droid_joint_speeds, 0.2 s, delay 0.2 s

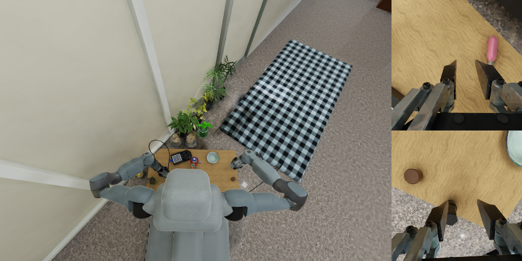R joints -31 13 -36 103 -18 6 -55, 315 -364 188, 3 13 -99, 85 51 9, 42. L joints 37 -28 40 -94 5 -20 56, 208 182 134, -31 -51 -80, -80 59 -6, 25. Camera -4 -20 1557, 42 -1 -91, 2 -100 2

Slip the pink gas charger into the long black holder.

[0.03, 0.05, -0.04, -0.11, -0.18, 0.11, -0.03, 0.59, 0.10, -0.03, -0.07, -0.03, 0.23, -0.01, 0.11, 0.76]
